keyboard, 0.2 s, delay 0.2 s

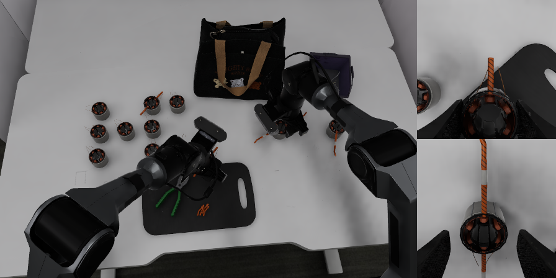R 187 845 456, 0 100 1, -49 -1 87, 62. L -19 812 332, 20 93 31, 80 3 -59, 46. Camera 897, -1 90 44, 100 1 0

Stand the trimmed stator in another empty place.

L> a8 w14 x46
